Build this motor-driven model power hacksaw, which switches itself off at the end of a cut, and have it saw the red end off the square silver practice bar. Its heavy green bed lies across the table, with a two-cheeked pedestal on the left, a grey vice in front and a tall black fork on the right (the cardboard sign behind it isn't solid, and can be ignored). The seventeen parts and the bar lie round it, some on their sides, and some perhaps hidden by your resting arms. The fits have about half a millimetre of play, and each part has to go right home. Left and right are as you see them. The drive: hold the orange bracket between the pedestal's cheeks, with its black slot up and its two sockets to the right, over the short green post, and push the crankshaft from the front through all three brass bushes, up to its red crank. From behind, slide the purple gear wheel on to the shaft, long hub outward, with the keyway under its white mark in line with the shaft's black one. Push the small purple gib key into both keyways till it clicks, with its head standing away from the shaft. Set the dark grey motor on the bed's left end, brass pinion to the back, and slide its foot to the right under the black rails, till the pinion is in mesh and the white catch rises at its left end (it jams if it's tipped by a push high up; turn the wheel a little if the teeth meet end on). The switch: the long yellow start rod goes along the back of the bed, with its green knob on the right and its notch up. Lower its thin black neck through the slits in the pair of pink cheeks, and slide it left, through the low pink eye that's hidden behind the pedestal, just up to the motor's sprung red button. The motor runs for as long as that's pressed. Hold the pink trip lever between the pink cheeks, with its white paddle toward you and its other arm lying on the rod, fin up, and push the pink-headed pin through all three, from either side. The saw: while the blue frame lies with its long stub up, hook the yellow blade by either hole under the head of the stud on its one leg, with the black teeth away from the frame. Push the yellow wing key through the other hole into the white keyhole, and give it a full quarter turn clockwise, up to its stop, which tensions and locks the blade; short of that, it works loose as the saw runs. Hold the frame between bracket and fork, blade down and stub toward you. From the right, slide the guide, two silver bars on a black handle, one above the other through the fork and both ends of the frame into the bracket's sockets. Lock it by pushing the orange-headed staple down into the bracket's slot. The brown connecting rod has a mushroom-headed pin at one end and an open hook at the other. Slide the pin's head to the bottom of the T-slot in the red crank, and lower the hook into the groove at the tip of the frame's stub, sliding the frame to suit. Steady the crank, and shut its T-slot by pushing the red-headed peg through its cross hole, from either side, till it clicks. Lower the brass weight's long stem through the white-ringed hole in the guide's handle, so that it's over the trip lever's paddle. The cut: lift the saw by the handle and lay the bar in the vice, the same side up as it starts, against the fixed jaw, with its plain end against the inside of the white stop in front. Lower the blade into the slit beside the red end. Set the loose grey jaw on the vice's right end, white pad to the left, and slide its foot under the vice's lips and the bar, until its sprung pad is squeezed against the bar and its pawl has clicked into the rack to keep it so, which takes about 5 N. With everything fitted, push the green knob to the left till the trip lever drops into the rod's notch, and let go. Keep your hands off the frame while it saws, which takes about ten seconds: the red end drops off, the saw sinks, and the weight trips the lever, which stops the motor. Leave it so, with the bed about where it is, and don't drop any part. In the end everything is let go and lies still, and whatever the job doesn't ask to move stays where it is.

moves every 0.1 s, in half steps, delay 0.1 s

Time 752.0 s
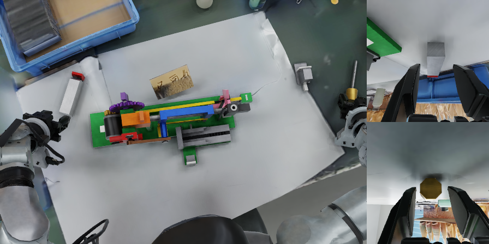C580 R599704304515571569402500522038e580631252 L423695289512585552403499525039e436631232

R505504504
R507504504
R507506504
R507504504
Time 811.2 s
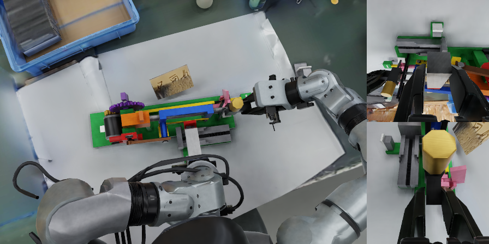C580 R528686291425565488485501599016e574631259 L502671260495595530401500486026e463606241

R501480496501498490490 L498526501506500502490
R499478496501498490490 L497526503508498500490
R499474496501498490490 L497530503508498500490
R499478496500498492490 L498526501506500502490
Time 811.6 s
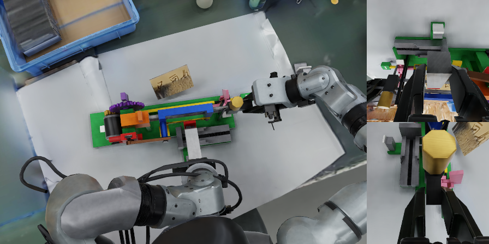C580 R528682291429570489485501599016e575628258 L502676260495594533401500486026e465607243

R499480496500498492490 L497524503508500500490
R499478496501498490490 L497526503508500500490
R499476496501498490490 L496528501508500502490
R497478495500498492490 L495524503506498502490
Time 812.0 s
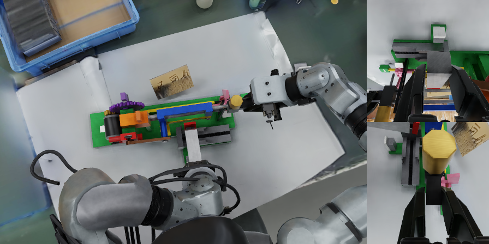C580 R528678291433574490486500599016e575624256 L502680260495593537401500487026e468609245

R497480495498498491490 L497522503506498500490
R497480497498498491490 L498522501506500500490
R497482497500498494490 L498520501506500502490
R497484495500498494490 L496516501
